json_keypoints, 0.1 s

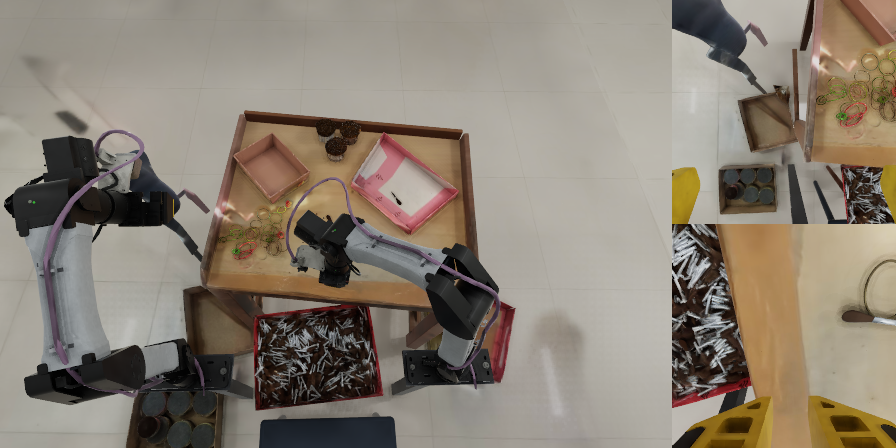R 210 -42 76, 3 4 -100, 98 -22 2, 18. L 272 346 306, 47 -3 -88, -1 -100 2, 94. Camera -107 -20 970, 46 -3 -89, -2 -100 2
{"right": {"points": [206.1, -46.7, 195.5, 191.7, -37.6, 75.2, 228.7, -45.8, 76.2]}, "left": {"points": [215.4, 349.1, 412.0, 271.2, 288.6, 307.6, 272.8, 403.0, 304.9]}}

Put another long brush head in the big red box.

{"right": {"points": [280.1, -38.1, 191.5, 266.7, -32.3, 70.9, 304.2, -35.0, 72.5]}, "left": {"points": [215.3, 349.1, 412.0, 271.2, 288.6, 307.7, 272.8, 403.0, 305.0]}}
